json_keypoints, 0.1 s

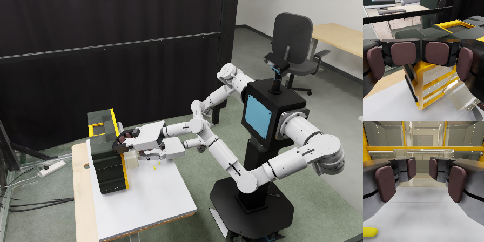R 719 -236 78, 100 0 4, 0 -100 -3, 36. L 862 -78 324, 80 -47 -37, -52 -86 -2, 1. Base. Camera 895 1021 1174, -28 -78 -56, -94 34 0
{"right": {"points": [599.4, -236.3, 73.1, 719.3, -208.7, 78.4, 719.3, -264.3, 76.8]}, "left": {"points": [765.7, -20.8, 368.4, 856.2, -86.6, 323.7, 866.9, -68.9, 324.1]}, "base": [0.0, 0.0, 0.000]}

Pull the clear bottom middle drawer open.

{"right": {"points": [596.8, -236.3, 72.9, 716.7, -208.7, 78.3, 716.7, -264.1, 76.6]}, "left": {"points": [765.7, -20.9, 368.6, 856.3, -86.4, 323.8, 866.6, -69.2, 324.2]}, "base": [0.0, 0.0, -0.001]}
